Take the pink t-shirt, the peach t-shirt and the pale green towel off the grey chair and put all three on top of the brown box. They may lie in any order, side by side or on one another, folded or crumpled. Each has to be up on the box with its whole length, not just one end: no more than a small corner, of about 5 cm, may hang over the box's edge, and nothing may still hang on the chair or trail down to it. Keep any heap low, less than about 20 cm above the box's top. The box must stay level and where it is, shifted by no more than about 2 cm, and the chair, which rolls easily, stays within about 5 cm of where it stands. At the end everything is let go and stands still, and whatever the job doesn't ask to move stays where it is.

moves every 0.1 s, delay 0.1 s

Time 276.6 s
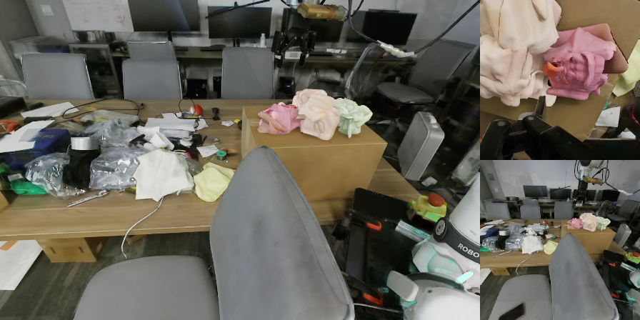C536 R541551452498600500410498456087e605473351

R525448500500500497500
R522462501501500497500
R516478501501499497500
R513489501500499496500
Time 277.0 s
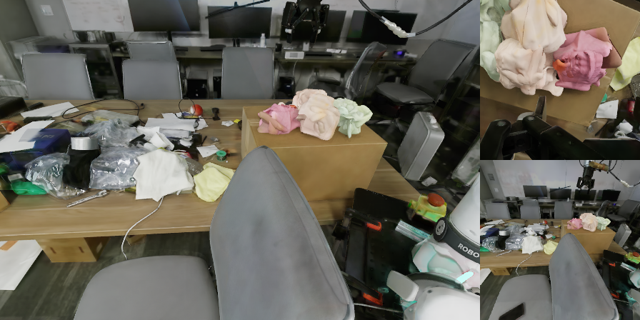C536 R546535452498600501410498457087e608472349

R510495500500499496500
R510497500500499496500
R509498501500499497500
R509497501500499497500
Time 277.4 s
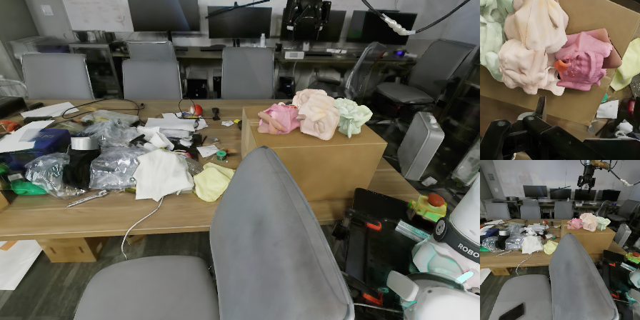C536 R547534452498600500410499457087e608471349

R507497501
R504498501
hold
hold
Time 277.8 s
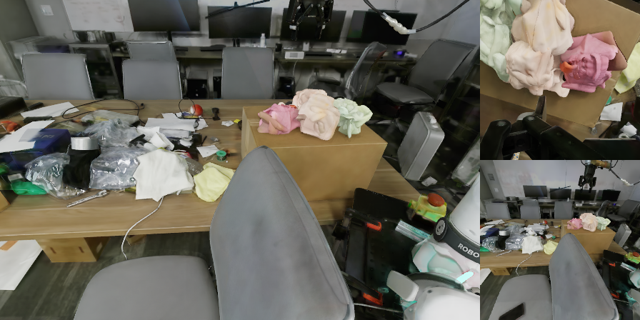C536 R549533452500600500410500456087e608471349

hold
hold
hold
hold
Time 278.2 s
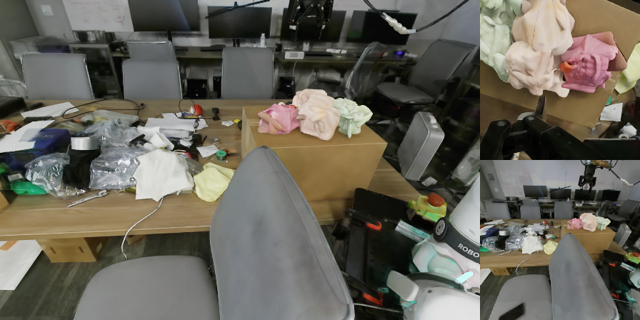C536 R549533452501600500410501456087e608471349

hold
hold
hold
hold
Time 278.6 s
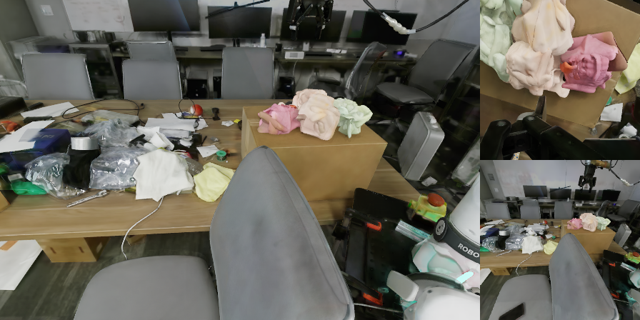C536 R549533452501600500410501456087e608471349

hold
hold
hold
hold
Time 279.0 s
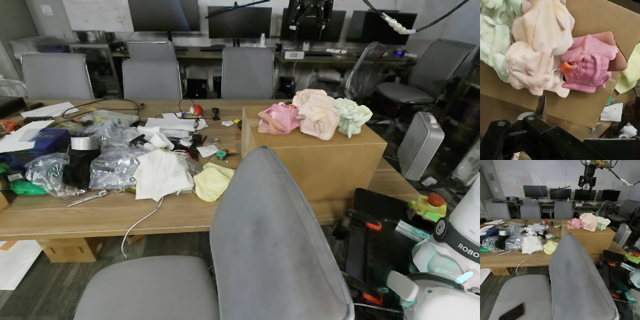C536 R549533452501600500410501456087e608472349

hold
hold
hold
hold
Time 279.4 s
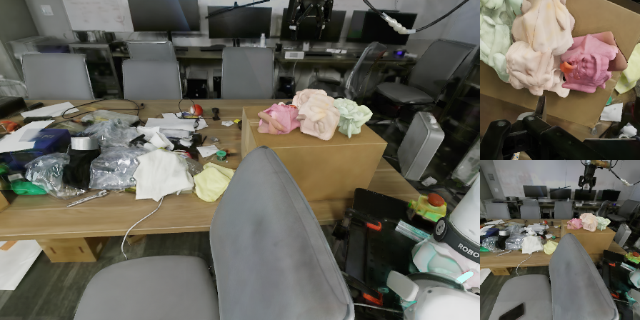C536 R549533452501600500410501456087e608472349

done
